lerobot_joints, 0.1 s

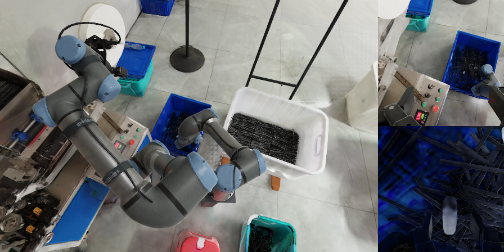R joints -60 -204 -56 -10 90 -84, 556 -59 52, 0 0 -100, 92 39 0, 48. L joints -44 -53 -111 -85 70 41, 369 284 1124, 48 0 -88, 1 -100 1, 87. Camera -197 -46 1778, 46 0 -89, 3 -100 2
{"right_j1.pos": -60.3, "right_j2.pos": -203.7, "right_j3.pos": -56.0, "right_j4.pos": -10.5, "right_j5.pos": 90.2, "right_j6.pos": -84.3, "right_grip.pos": 55, "left_j1.pos": -44.2, "left_j2.pos": -53.1, "left_j3.pos": -110.7, "left_j4.pos": -85.4, "left_j5.pos": 70.2, "left_j6.pos": 40.6, "left_grip.pos": 99}

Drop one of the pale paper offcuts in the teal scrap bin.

{"right_j1.pos": -60.3, "right_j2.pos": -204.0, "right_j3.pos": -55.2, "right_j4.pos": -10.7, "right_j5.pos": 90.2, "right_j6.pos": -84.3, "right_grip.pos": 55, "left_j1.pos": -44.2, "left_j2.pos": -53.1, "left_j3.pos": -110.7, "left_j4.pos": -85.4, "left_j5.pos": 70.2, "left_j6.pos": 40.6, "left_grip.pos": 99}
